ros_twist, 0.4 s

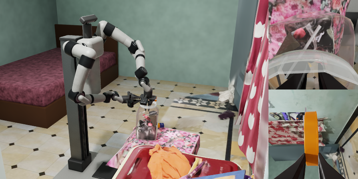R 309 143 187, 84 54 -5, -4 -3 -100, 19. L 418 -32 195, -3 1 -100, -100 -4 3, 17. Camera 929 -1646 950, -33 88 -34, 94 35 0

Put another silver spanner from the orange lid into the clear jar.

right_twist: {linear: {x: 0.000, y: 0.000, z: 0.000}, angular: {x: 0.00, y: 0.00, z: 0.00}}
right_gripper: {position: 0.006}
left_twist: {linear: {x: -0.018, y: 0.035, z: 0.152}, angular: {x: -0.04, y: -0.01, z: -0.02}}
left_gripper: {position: 0.017}
